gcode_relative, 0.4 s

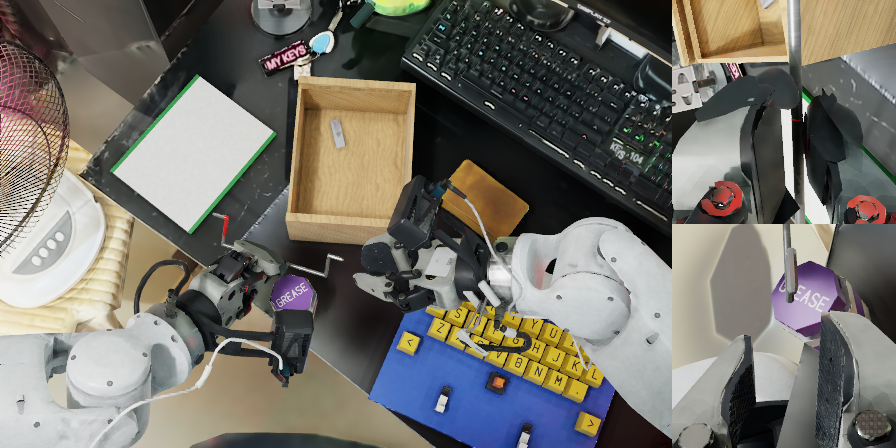R 376 5 181, -4 90 -43, 89 -17 -43, 22. L 376 118 149, 71 -43 -55, -59 6 -80, 3. Camera 186 4 1079, 25 4 -97, 17 -98 0

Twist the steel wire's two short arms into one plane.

T1 G91 G1 X-1.2 Y11.4 Z1.5 A-0.6 B1.4 C1.3 S21.7
T2 G91 G1 X-0.8 Y4.8 Z1.5 A0.7 B-1.7 C-1.6 S0.0
